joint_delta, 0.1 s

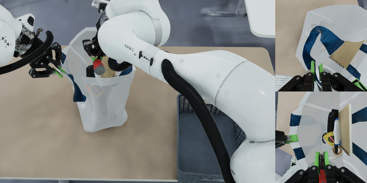R joints 32 21 9 -79 13 118 19, 550 107 283, 11 42 -90, 32 -87 -36, 7. L joints -4 -8 -4 -120 -29 120 -39, 535 230 228, 9 -43 -90, 66 -65 38, 7. Camera -97 -26 1045, 56 0 -83, 0 -100 0

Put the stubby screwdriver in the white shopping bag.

R498496502474505525494493 L500500500500500500500493
